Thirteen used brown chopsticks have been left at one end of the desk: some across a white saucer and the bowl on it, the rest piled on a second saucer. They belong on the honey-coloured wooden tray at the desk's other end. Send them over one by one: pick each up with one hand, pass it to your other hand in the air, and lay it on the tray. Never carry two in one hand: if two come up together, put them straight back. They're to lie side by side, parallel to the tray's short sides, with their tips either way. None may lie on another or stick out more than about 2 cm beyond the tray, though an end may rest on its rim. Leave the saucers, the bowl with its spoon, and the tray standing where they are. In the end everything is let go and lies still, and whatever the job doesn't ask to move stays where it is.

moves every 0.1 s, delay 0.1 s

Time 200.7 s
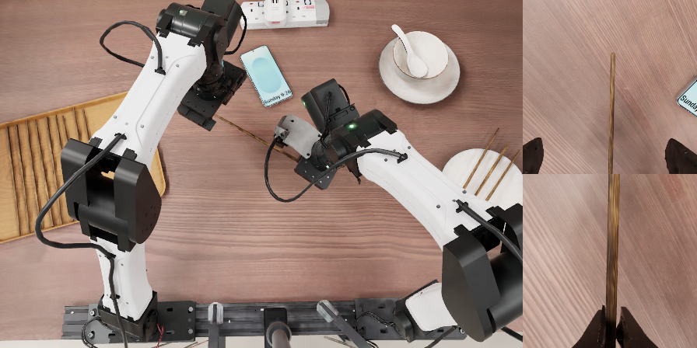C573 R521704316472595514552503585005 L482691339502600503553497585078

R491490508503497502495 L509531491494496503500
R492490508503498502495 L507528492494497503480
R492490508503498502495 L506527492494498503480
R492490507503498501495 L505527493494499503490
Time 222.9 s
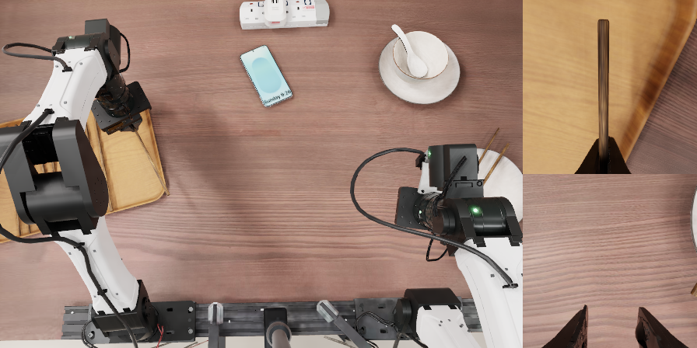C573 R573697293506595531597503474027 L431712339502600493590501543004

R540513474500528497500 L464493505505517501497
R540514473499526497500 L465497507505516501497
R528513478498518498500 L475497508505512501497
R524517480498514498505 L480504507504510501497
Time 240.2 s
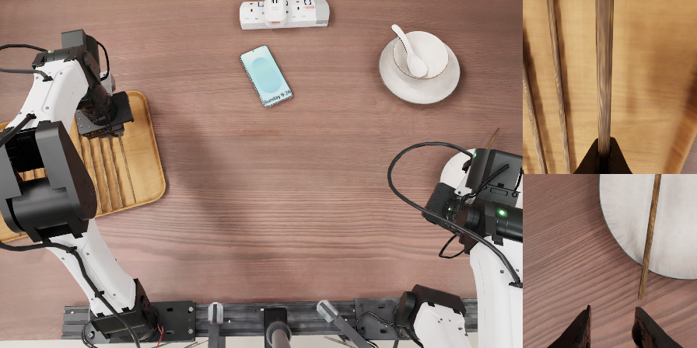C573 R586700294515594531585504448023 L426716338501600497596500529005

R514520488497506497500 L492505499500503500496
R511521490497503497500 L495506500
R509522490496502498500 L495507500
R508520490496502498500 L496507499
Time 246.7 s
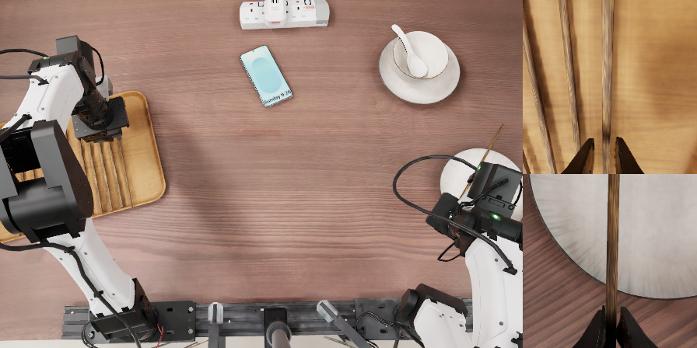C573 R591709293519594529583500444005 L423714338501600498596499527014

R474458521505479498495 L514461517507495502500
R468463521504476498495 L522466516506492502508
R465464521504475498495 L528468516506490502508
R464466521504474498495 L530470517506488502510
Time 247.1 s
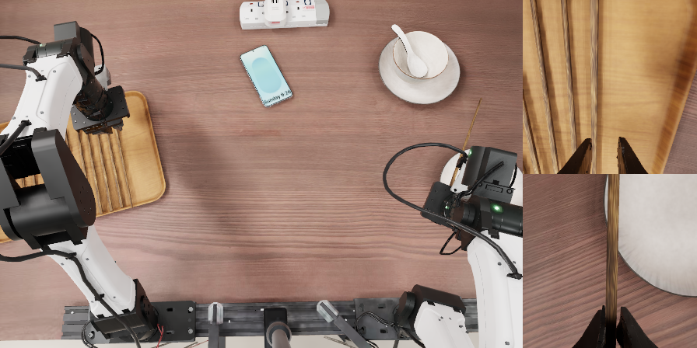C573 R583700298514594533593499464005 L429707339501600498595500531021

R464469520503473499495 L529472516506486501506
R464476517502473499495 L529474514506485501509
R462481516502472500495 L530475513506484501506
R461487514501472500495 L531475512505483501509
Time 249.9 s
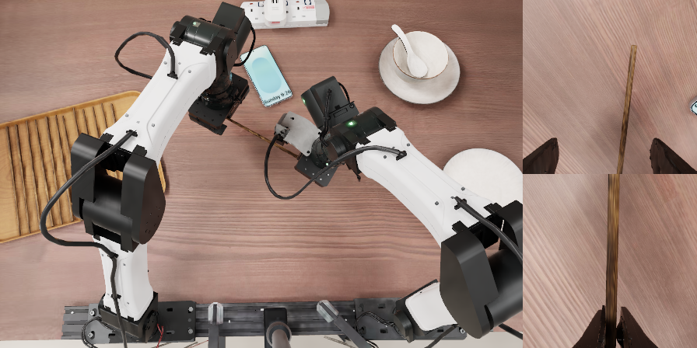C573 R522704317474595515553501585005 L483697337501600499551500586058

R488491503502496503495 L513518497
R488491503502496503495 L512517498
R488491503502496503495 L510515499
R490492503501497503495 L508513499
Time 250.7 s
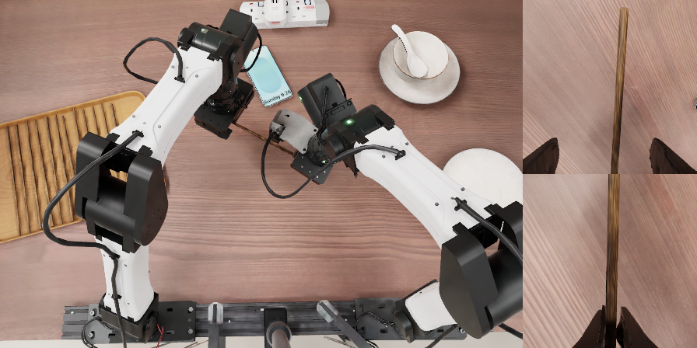C573 R519702318471594516551501586005 L485699336501600499550500586058

L507512500
L507512500
L506512500
L506512500
L505510501
L503507501
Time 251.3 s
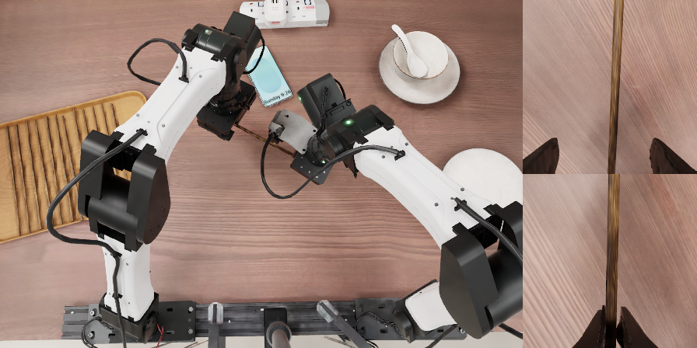C573 R519702318471594516550501586005 L486700336500600498550502586058

L503506502
L503506501
L503506501
L503506501
L503506501
L503506501
L503505502
L502503502
L500500503
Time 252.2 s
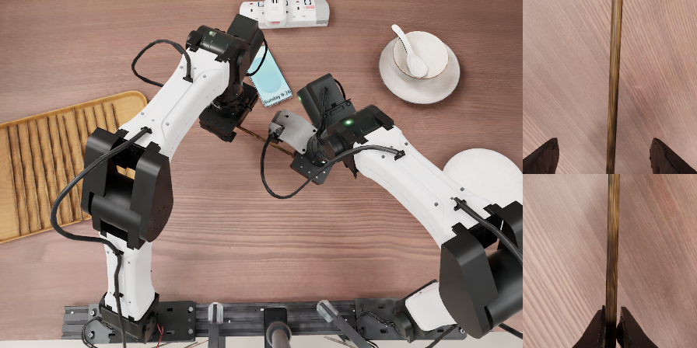C573 R519702318471594516550501586005 L486702335499600496550504586058

L500498503
L500498503
L500498503
L500498503
L500498503
L500498503
L500498503
L500498503
L500498502501500500460
L501498502501500499460
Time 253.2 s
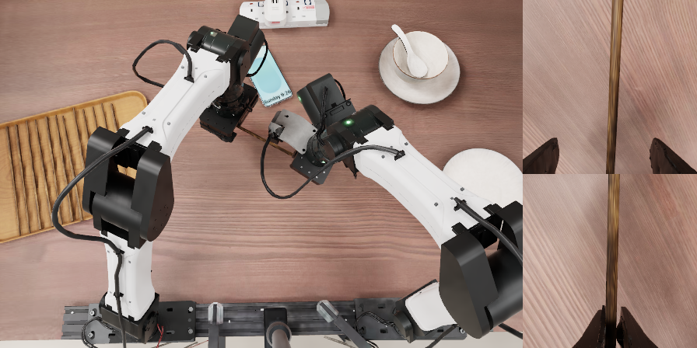C573 R519702318471594516550501586005 L486702336499600497550503586028

L501498502501500499463
L501498502500500499481
L500498501
L500498501
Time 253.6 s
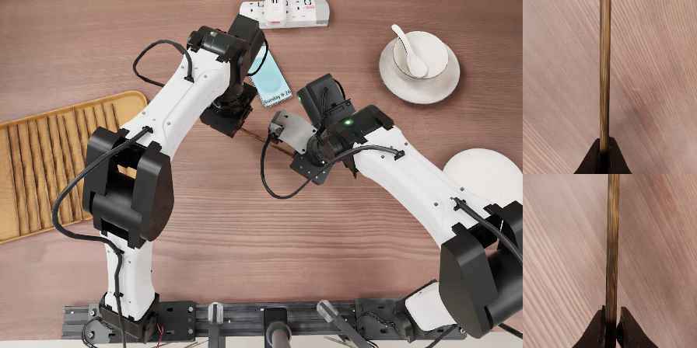C573 R519702318471594516550501587007 L486702336499600497550503586004

L501498501
R501499501500501500519 L501498501
R501498501500501500519 L501498501
R501496500500501500514 L494498505
R503495499 L488498508
R504493497 L477498513501502499497
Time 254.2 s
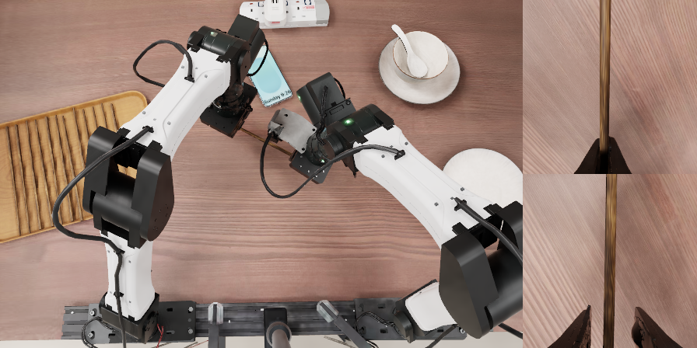C573 R519701318471594516550501587022 L485703337499600497550503587004

R506489496 L467497517501504499497
R510485495 L459499515501510499497
R512482494 L457500512501516499497
R516480492501500501507 L456502506500521499497
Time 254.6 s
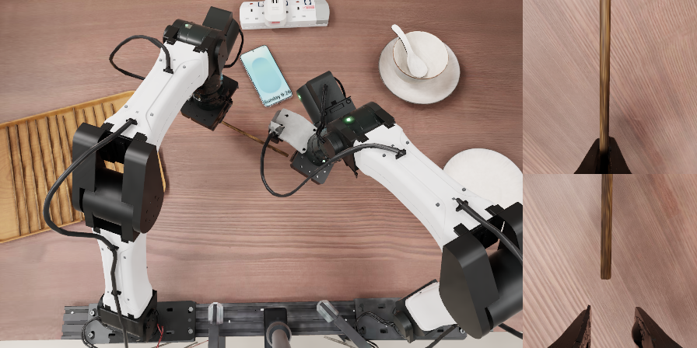C573 R520699316472595514550502587024 L472703342500600497554502584004

R519480492502500502507 L455504499500524500497
R522483491502500502515 L455504495500527500497
R523488488501500501512 L455500494501528499497
R525495484500500500519 L455494496502529499497
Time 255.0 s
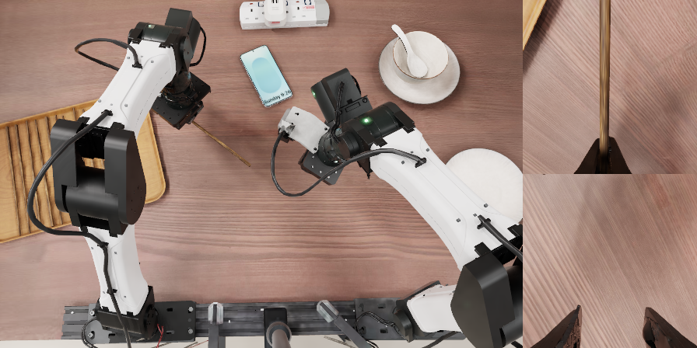C573 R525693316470594518550500587043 L458709341499600494571505571004

R527501480498500499514 L455492497503530499497
R528504477497500499520 L455493497503530499497
R527505478497499499514 L455494495503530499497
R526505478497499499520 L455495495503528499497
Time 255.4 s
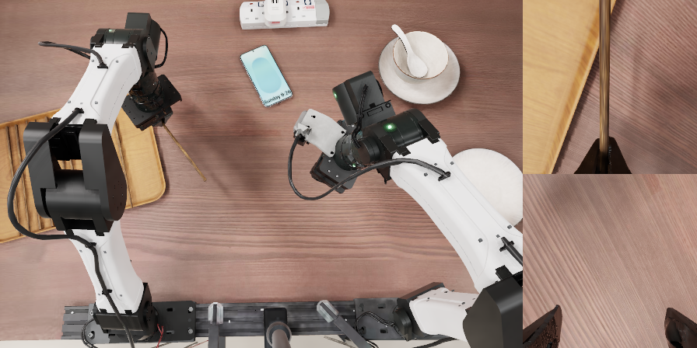C573 R531692312470594518550499587070 L443711341500600494586503552004

R526505478497499499513 L457495495503527499497
R520506481497499499506 L471492496503521499497
R518505482497499500512 L477498496503517500497
R517506482497500500512 L481504497503514500497
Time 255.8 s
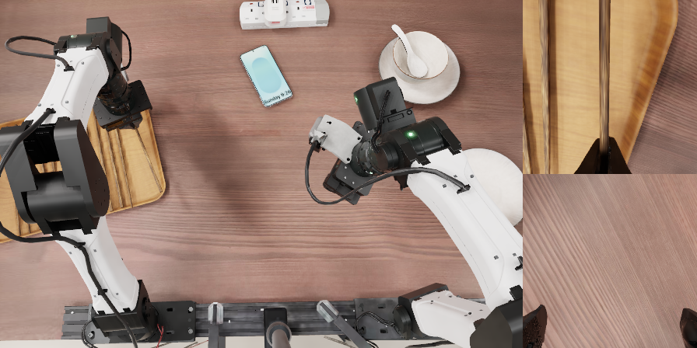C573 R536691310470593518550499587087 L433712342500600496593501536004

R517507481497500499506 L482507495502512500497
R514507482497500499500 L484504494501509499497
R512507484496500499506 L489506494500507499497
R512508484496500500506 L494508495500505499497
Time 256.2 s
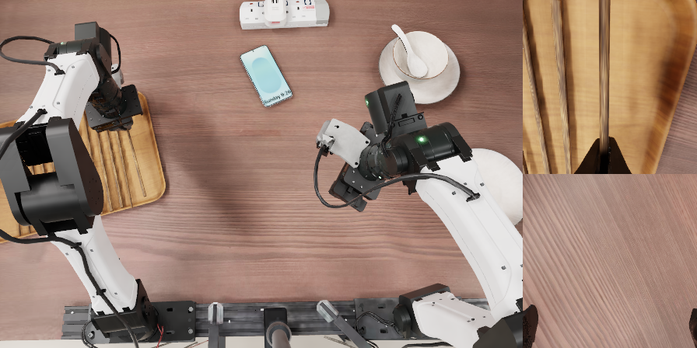C573 R539691309470594518549499587094 L429714342500600498596500529004

R511508485496500500500 L497511494500504499497
R510507485497500500500 L497512493
R509507485497501500500 L497512493
R509507485496501500500 L497512493
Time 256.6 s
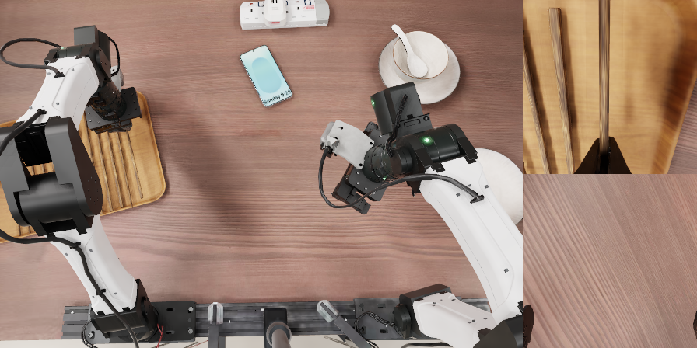C573 R540691308470593519549499587095 L429717342500600499596500528004

R510508485496501499500 L497513493
R509508486496501499500 L497512492
R508508486496501499500 L498509492
R508508486496501499500 L498506493
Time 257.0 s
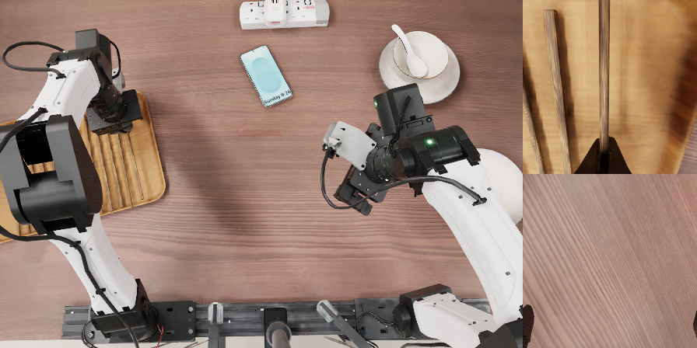C573 R540690308470593518549499587095 L429719342500600499596500528004

R508508487496501500500 L498505493
R508508487497501500500 L498505493
R507508486496501500500 L498505493
R506508486496501499500 L498505493
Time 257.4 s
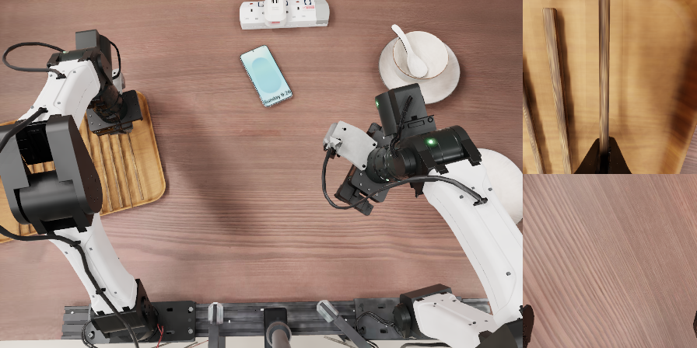C573 R541691308470593518549499587095 L429719342500600499596500528004

R506508487496501499500 L498504494
R506508487496501499500 L498504494
R506508487496501499500 L498503495
R506507487496501499500 L499503495
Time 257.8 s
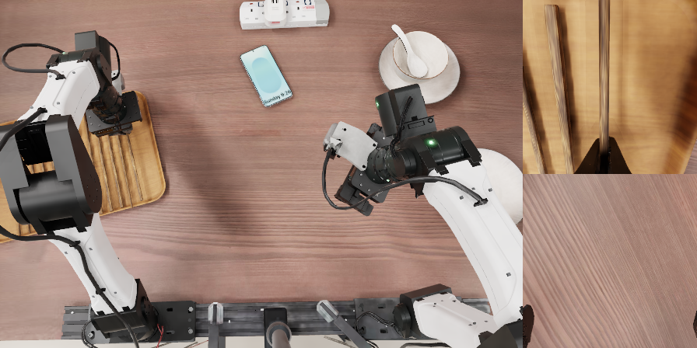C573 R541691308469593518549499587095 L429719342500600499596500527004

R506507487496501499500 L499503495
R505506490 L500503495
R505505491 L499502496
R505505492 L499502496
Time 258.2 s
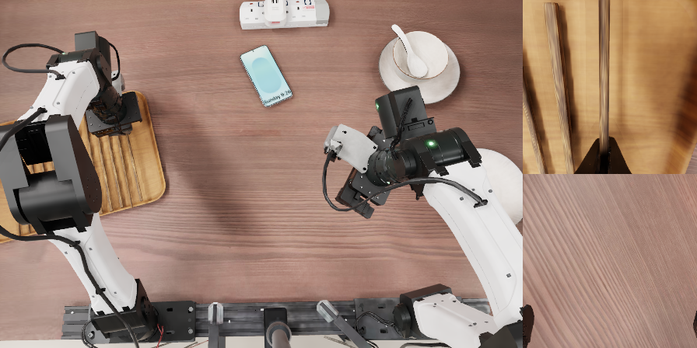C573 R541691306470594517549500587095 L429720341500600499596500527004

R505505492 L500502496
R505505492 L499502496
R505505492 L499502496
R505505492 L500502496
R505505492 L499502496
R504504494 L499502496
R502502497 L499502496
R501501498 L499502496
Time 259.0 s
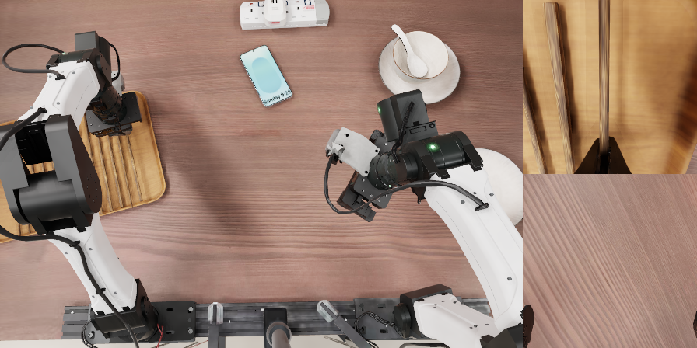C573 R542692305470594516550501587095 L429720341500600498596500527004

L499502496
L500502497
hold
hold
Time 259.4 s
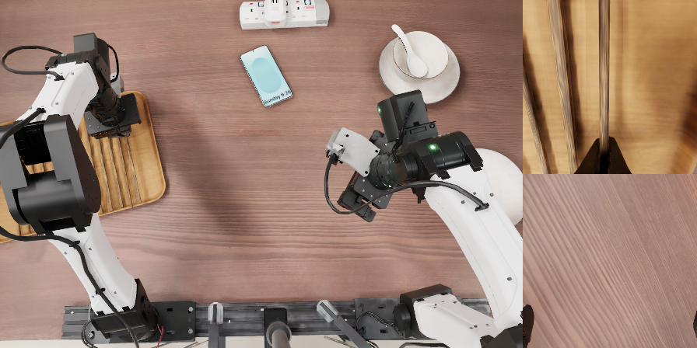C573 R542692305470594516550501587095 L428720340500600498596500527004

hold
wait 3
L501499500500500500514
L500499500500500500511
L501499500500500500507
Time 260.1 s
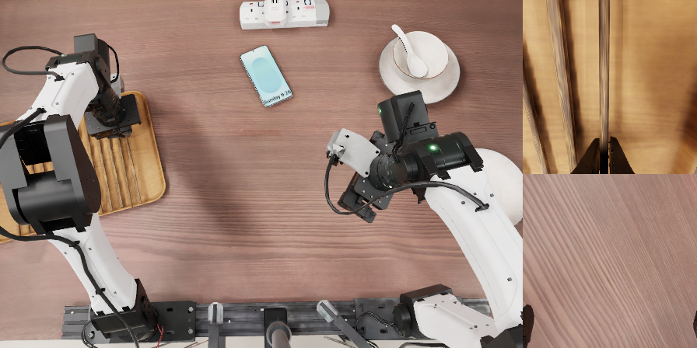C573 R542692305470594516550501587095 L428720340500600497596500526015

hold
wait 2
L499482507503500501500
L498464514507500501500
L498452516507500501500
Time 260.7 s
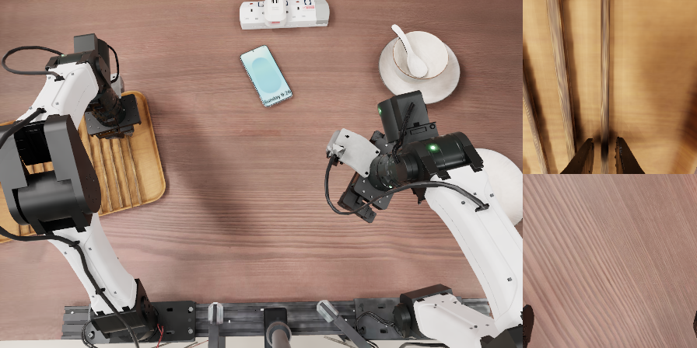C573 R542692305470594516550501587095 L428720340501600496596500526015

L497441518509500502500
L498439515508500502530
L499440511508500501530
L499444508506500501540
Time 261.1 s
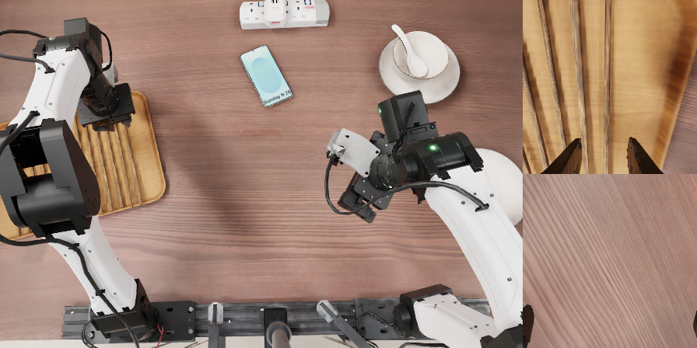C573 R542692305470594516550501587095 L428708341501600496596501527043

L500447505505500501533
L500450505505500501539
L500453504505500501524
L499463506506500501510
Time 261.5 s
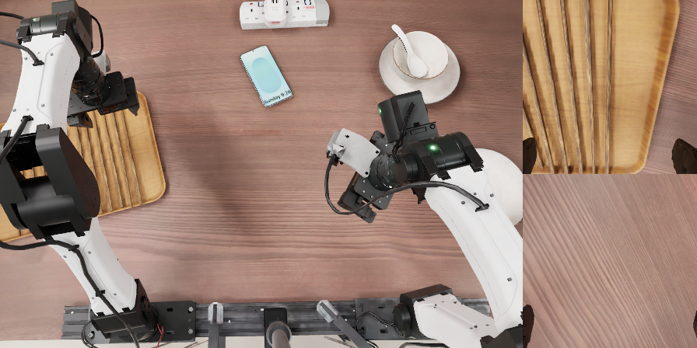C573 R542692305470594516550501587095 L428697339501600492596501527096

L499473507507500501500
L500479506506500501500
L500480505506500501500
L500480505506500501500
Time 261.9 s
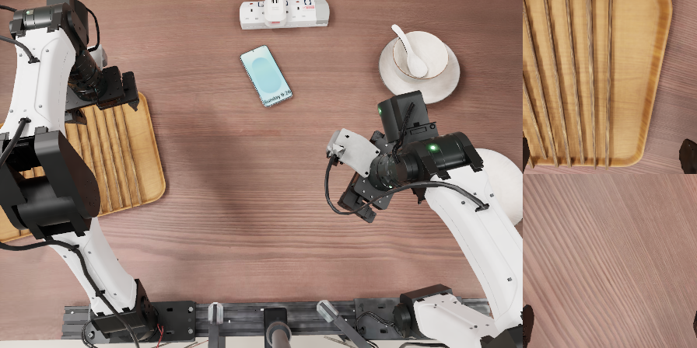C573 R542692305470594516550501587095 L428695340501600493596501527096

L500480505506500501500
L500480505506500501500
L500480506506500501500
L500481505506500501500
L500485504504500501500
L500490502
L500493502
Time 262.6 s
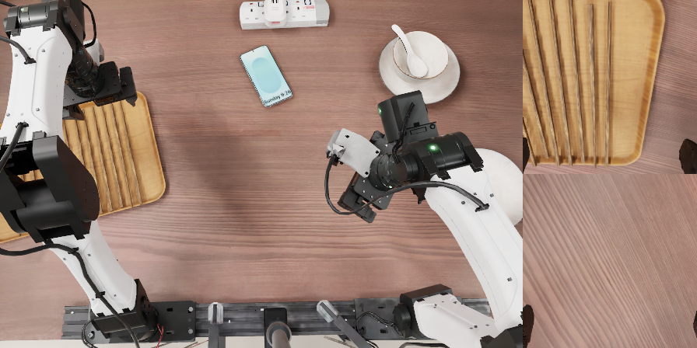C573 R542692305470594516550501587095 L428692341501600496596500527096

L500494502
L500494501
L500494501
L500494501
L500494501
L499494501
L499495501
L499495502
L500495501
L500495501
L500496501
L500496501
L500496501
L500496501
L500496501
L500496501
L499496501
L500497501
L500497501
L500497501
L500497501
L500497500
L500498500
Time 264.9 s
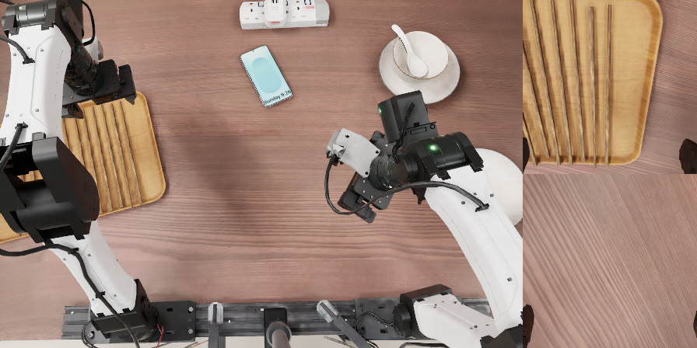C573 R542692305470594516550501587095 L427691341501600498596500527096

L500498500
L500498500
L500498500
L500498500
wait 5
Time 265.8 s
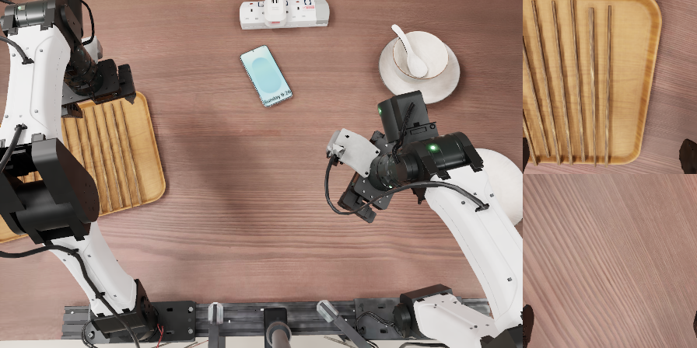C573 R542692305470594516550501587095 L427690341500600498596500527096

hold
hold
hold
hold
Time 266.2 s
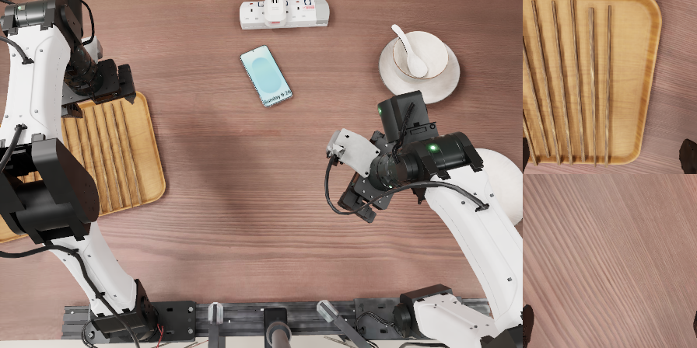C573 R542692305470594516550501587095 L427690341500600498596500527096

hold
hold
hold
hold
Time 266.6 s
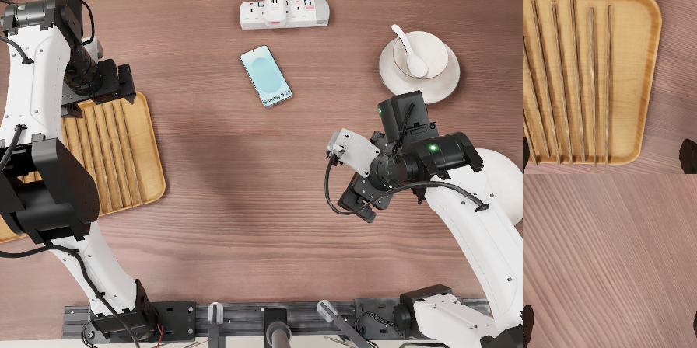C573 R542692305470594516550501587095 L427690341500600498596500527096

hold
hold
hold
hold
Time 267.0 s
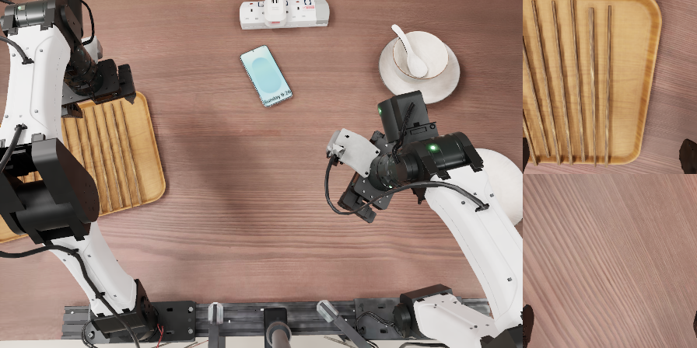C573 R542692305470594516550501587095 L427690341500600498596500527096

done
